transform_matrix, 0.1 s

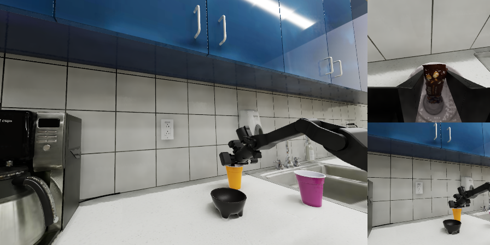R 662 -93 121, 86 -12 -50, -14 -99 -1, 34. Camera 51 407 286, 93 -35 8, -35 -94 -2
matrix: 0.490 -0.143 0.860 0.662 -0.077 -0.990 -0.121 -0.093 0.868 -0.007 -0.496 0.121; gripper: 0.034

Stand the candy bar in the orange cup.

matrix: 0.490 -0.143 0.860 0.652 -0.077 -0.990 -0.121 -0.093 0.868 -0.007 -0.496 0.128; gripper: 0.039
